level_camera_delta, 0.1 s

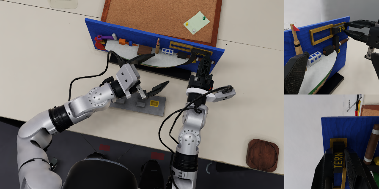R 173 761 309, 26 0 96, 0 100 0, 15. L 43 762 278, 89 1 46, 46 0 -89, 81. Camera 940, 0 96 26, 100 0 0

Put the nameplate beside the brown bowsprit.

R493500501500499500485 L500500500500500500501
